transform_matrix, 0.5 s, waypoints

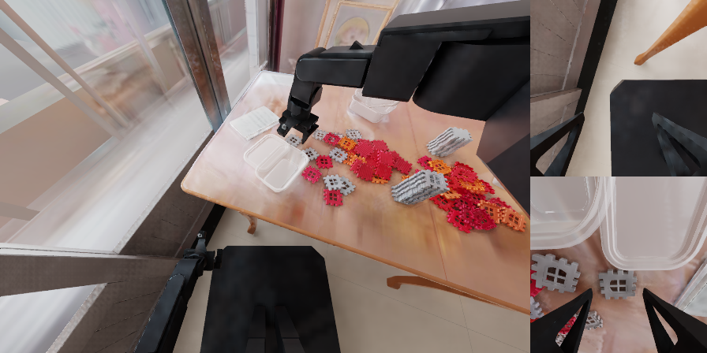R 626 -87 22, 0 0 -100, 66 75 0, 74. L 251 266 -295, 30 0 -95, -1 -100 0, 99. Base. Camera 219 24 422, 50 0 -86, 0 -100 0
right matrix: -0.752 0.659 0.003 0.626 0.659 0.752 -0.004 -0.087 -0.005 -0.001 -1.000 0.022; gripper: 0.074
left matrix: 0.954 -0.008 0.298 0.251 -0.008 -1.000 0.000 0.266 0.298 -0.002 -0.954 -0.295; gripper: 0.099
base: 0.000 0.000 0.000

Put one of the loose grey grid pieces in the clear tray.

right matrix: -0.758 0.652 0.005 0.625 0.652 0.758 0.002 -0.084 -0.003 0.005 -1.000 0.024; gripper: 0.075
base: 0.000 0.000 -0.001
